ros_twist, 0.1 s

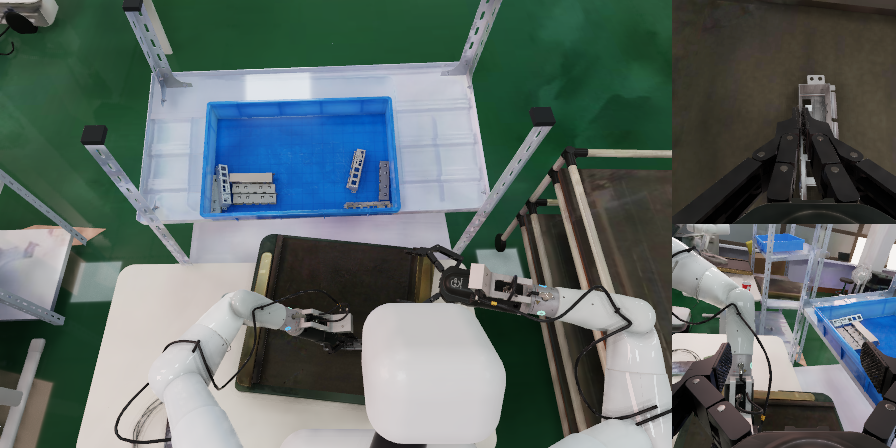R 392 -64 539, 22 97 -9, 96 -20 18, 99. L 369 15 91, 0 -65 -76, -100 0 0, 2. Camera 59 58 1363, 48 1 -88, 1 -100 -1

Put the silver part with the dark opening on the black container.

right_twist: {linear: {x: 0.000, y: 0.000, z: 0.000}, angular: {x: 0.00, y: 0.00, z: 0.00}}
right_gripper: {position: 0.099}
left_twist: {linear: {x: -0.007, y: -0.009, z: -0.022}, angular: {x: 0.01, y: 0.02, z: -0.02}}
left_gripper: {position: 0.000}
